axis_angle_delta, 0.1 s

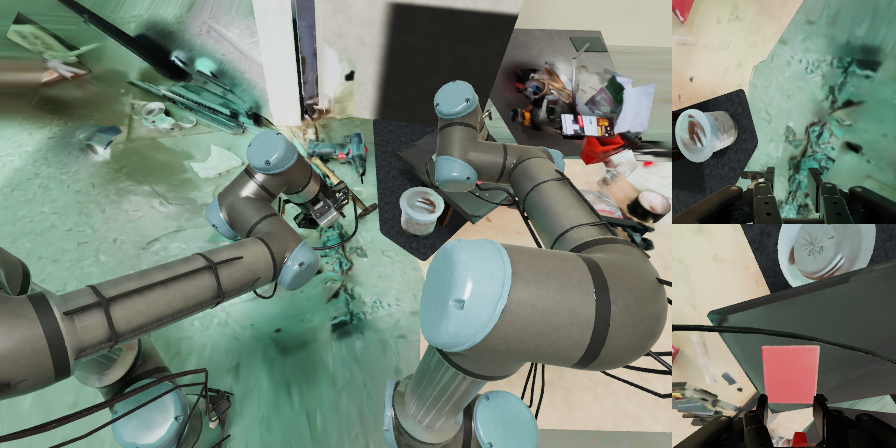R 571 -366 231, 23 -49 -84, 92 40 1, 46. L 427 0 210, 23 -36 -91, -48 77 -42, 34. Camera -117 1 966, 57 -1 -82, 2 -100 2

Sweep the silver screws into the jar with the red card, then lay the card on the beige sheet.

right position: 0.0 -0.2 -0.1; rotation: -0.63 0.50 -0.60 0.6; gripper: 0.6
left position: 0.0 0.0 0.0; gripper: 3.5
